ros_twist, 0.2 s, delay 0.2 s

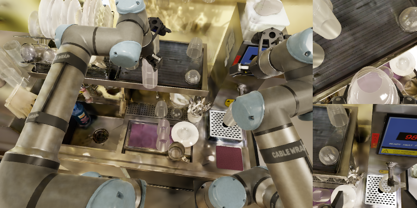R 376 -306 552, 49 0 -87, 0 -100 0, 88. L 451 50 503, 20 -13 -97, -56 -83 0, 61. Camera -100 5 1090, 53 1 -85, 4 -100 1

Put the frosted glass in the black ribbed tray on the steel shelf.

right_twist: {linear: {x: 0.000, y: 0.000, z: 0.000}, angular: {x: 0.00, y: 0.00, z: 0.00}}
right_gripper: {position: 0.088}
left_twist: {linear: {x: 0.070, y: 0.013, z: -0.011}, angular: {x: -0.01, y: -0.04, z: 0.31}}
left_gripper: {position: 0.020}
